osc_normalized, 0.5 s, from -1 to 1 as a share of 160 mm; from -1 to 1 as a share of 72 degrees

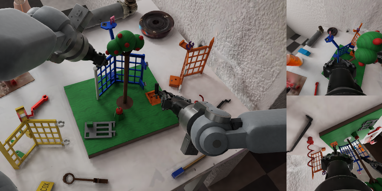R 525 -134 94, 84 -2 -54, 23 92 32, 14. L 646 13 166, 30 -49 -82, -85 -53 1, 13. Camera 66 184 845, 51 -28 -81, -38 -92 8

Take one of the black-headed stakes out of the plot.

[-0.002, -0.002, 0.000, 0.000, 0.000, 0.000, 1.00, 0.004, -0.001, 0.001, 0.002, -0.002, -0.002, 0.51]
